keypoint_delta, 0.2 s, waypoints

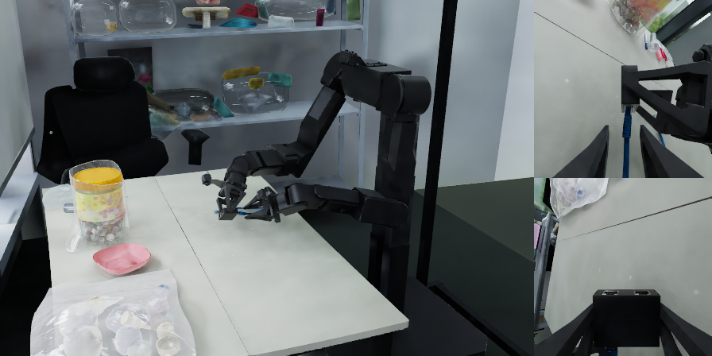R -124 720 1660, -17 58 -80, -38 71 60, 56. L -59 717 1655, -91 37 16, -16 -68 71, 30. Camera 787, 0 34 94, 100 0 0

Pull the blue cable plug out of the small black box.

R500500500495508507505492493 L493503503501503496500496503
